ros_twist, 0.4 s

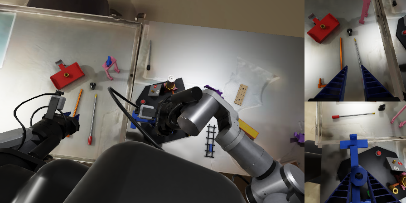R 275 48 139, -11 50 -86, 97 23 1, 32. L 189 330 138, 58 5 -82, 11 -99 2, 33. Camera 140 -1 973, 23 9 -97, 35 -94 0

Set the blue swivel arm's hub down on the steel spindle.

right_twist: {linear: {x: 0.000, y: 0.000, z: 0.000}, angular: {x: 0.00, y: 0.00, z: 0.00}}
right_gripper: {position: 0.000}
left_twist: {linear: {x: -0.146, y: -0.092, z: -0.191}, angular: {x: 0.12, y: -0.22, z: 0.29}}
left_gripper: {position: 0.034}
